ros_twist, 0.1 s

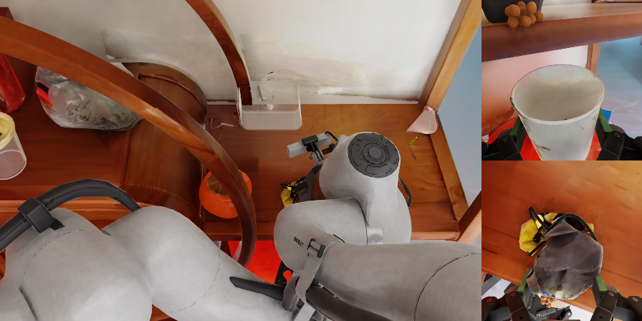R 500 -151 19, 30 8 -95, 40 -92 5, 70. L 464 -169 -104, 92 -34 -18, -35 -94 0, 75. Camera 8 -1 857, 60 0 -80, 0 -100 0

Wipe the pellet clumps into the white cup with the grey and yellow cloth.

right_twist: {linear: {x: -0.067, y: -0.030, z: 0.009}, angular: {x: 0.00, y: 0.00, z: 0.00}}
right_gripper: {position: 0.046}
left_twist: {linear: {x: 0.000, y: 0.000, z: 0.000}, angular: {x: 0.00, y: 0.00, z: 0.00}}
left_gripper: {position: 0.050}
